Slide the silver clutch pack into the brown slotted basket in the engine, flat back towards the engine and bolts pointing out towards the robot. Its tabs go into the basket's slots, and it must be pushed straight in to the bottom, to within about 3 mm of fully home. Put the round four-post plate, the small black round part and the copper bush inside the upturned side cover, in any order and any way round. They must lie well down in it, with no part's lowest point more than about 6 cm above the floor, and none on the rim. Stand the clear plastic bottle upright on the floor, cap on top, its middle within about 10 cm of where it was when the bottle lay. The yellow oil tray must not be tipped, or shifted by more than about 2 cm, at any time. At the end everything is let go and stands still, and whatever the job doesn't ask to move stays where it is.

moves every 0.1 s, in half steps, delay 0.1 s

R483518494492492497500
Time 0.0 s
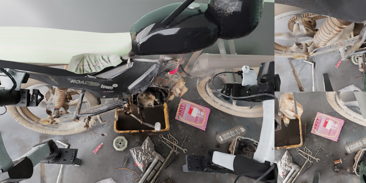C561 R614657336502589545600502493098 L391657330504588548600499493098

R466538486485482492500
R435570472471466486500
R416588459464452479500
R405600450463442473500
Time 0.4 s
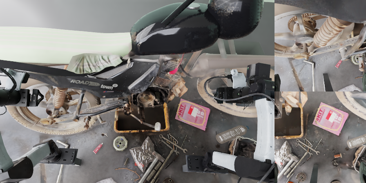C561 R606666334499594534600499505098 L391657330504588548600499493098

R406604448463438471500
R408604444468436468500
R412606447472436468500
R416610445476436469500
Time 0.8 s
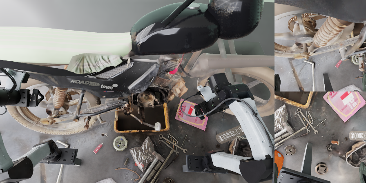C561 R588685324504599510590492543098 L391657330504588548600499493098

R418614443478438469500
R425616436484436470500
R430618431487436472500
R439620424491436475500
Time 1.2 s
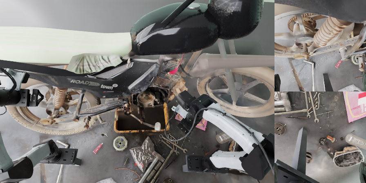C561 R573705313518598500564488576098 L391657330504588548600499493098

R445620421493436477500
R456622416494434481500
R463622413494434485500
R473624408493430489500
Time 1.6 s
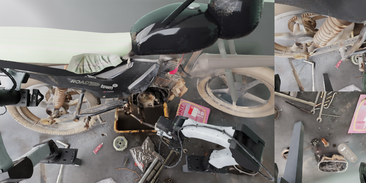C561 R563727299527596504529488595098 L391657330504588548600499493098

R480624405493428491500
R486622400493424493500
R489622398490422497500
R493622394486422500495
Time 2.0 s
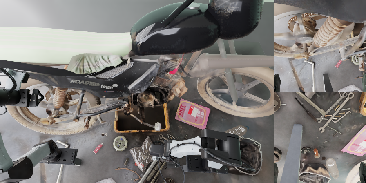C561 R557750283526596514487489599098 L391657330504588548600499493098

R499620393484422502495
R510620388482422502500
R516620387480422501500
R530622389478422501500
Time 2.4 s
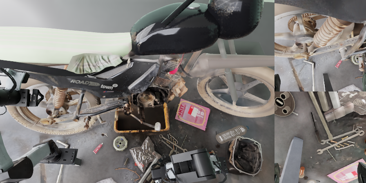C561 R555771265513598517447493584094 L391657330504588548600499493098

R538622392475422503500
R548620403475426503500
R551616412475430503500
R540596437482450500500
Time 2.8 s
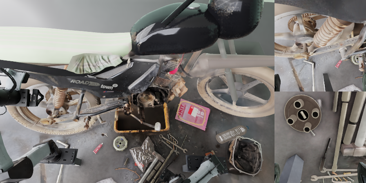C561 R561793250502600509417497556094 L391657330504588548600499493098

R529576459486468498500
R507544475490484499500
R499522480492490499500
R495508479494492501500
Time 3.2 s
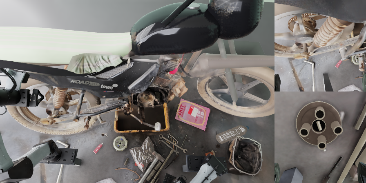C561 R566804246502600505410500543094 L391657330504588548600499493098

R496506481494494501500
R496504483494494501500
R496506483494494501500
R498504488496496500500
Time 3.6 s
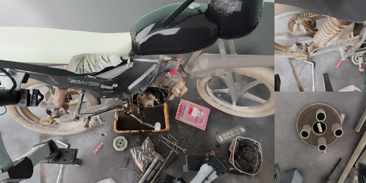C561 R566804245502600504409500541094 L391657330504588548600499493098

R499502492
R499500496
hold
hold
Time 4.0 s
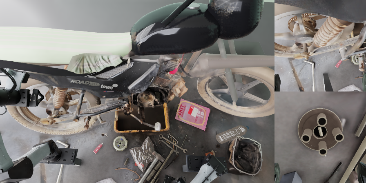C561 R565805243502600503408500540094 L391657330504588548600499493098

hold
R491528493500498500500
R479556487500496500500
R483584490
R496594500
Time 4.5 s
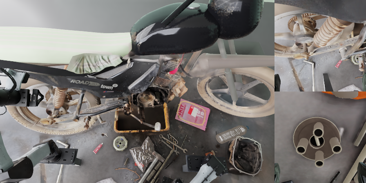C561 R562811241500600501408500539094 L391657330504588548600499493098

R505580507
R507562509
R503534504
R501514504
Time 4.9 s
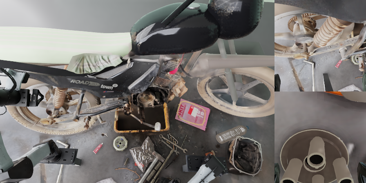C561 R562824241501600502407500538094 L391657330504588548600499493098

R503504504
R503502506
R505502507
R505500507
R505500507
R503500504
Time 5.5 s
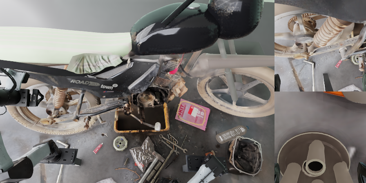C561 R562825241501600502407500538094 L391657330504588548600499493098

R501500504
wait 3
R500500500500498500460
R500500500500498500460
R500500500500498500460
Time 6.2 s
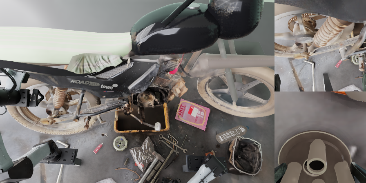C561 R562825241501600502407500538076 L391657330504588548600499493098

R500500500500500500460
R500500500500500500460
R503478504
R509456507
R507434539507524495490
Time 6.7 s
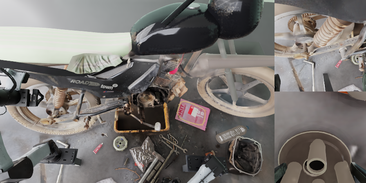C561 R564824242502600503407501537076 L391657330504588548600499493098

R490422561513548492490
R478418578519574490490
R485418591523584491490
R500416599526590489490
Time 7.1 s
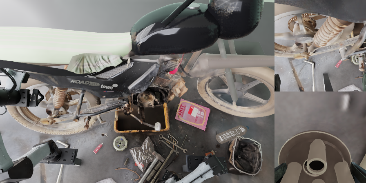C561 R567813253515599509420507559076 L391657330504588548600499493098

R511414602528592487490
R522410601528592487490
R526410602528592487490
R538408601524592489490
